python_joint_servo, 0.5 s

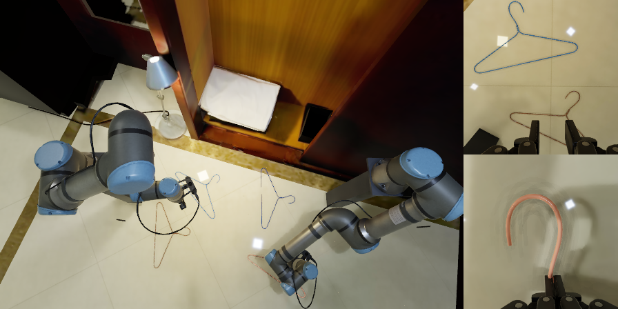R joints -140 62 -38 -299 102 -13, -365 -318 25, 12 18 -98, -61 -76 -22, 4. L joints -171 -143 -138 10 90 -21, -74 268 425, 0 0 -100, -86 -50 0, 28. Camera -280 11 1785, 31 1 -95, 2 -100 0
right.servo_j([-2.447, 1.080, -0.665, -5.214, 1.787, -0.220])
right.gripper.move(0.004)
left.servo_j([-2.984, -2.501, -2.411, 0.166, 1.576, -0.373])
left.gripper.move(0.028)

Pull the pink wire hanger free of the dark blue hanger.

right.servo_j([-2.446, 1.076, -0.663, -5.214, 1.786, -0.220])
right.gripper.move(0.000)
